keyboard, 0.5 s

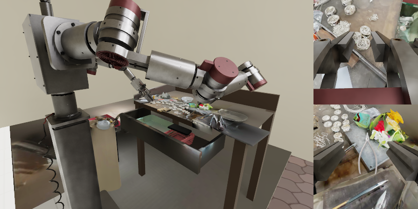R 287 281 906, -19 65 74, 97 1 24, 64. L -48 339 1173, 64 69 -33, -50 5 -86, 26. Camera 517, 0 31 95, 100 1 0

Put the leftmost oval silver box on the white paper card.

R> d9 r21 s31 z19 L> f5
